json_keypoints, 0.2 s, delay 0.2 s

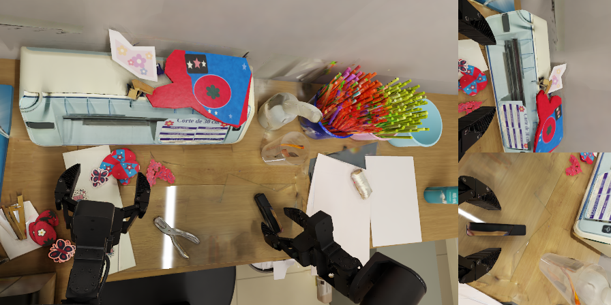R 234 -205 46, 45 22 -87, 44 -90 0, 72. L 373 213 168, 81 -15 -56, -17 -99 2, 105. Camera 316 197 842, 12 -33 -94, -4 -94 32
{"right": {"points": [180.1, -231.3, 149.6, 213.2, -163.3, 45.8, 253.9, -245.8, 45.4]}, "left": {"points": [275.4, 230.6, 236.1, 362.3, 151.2, 169.4, 383.2, 274.6, 167.3]}}

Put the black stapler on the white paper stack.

{"right": {"points": [188.2, -226.3, 135.6, 222.3, -158.8, 31.6, 261.8, -242.1, 31.4]}}
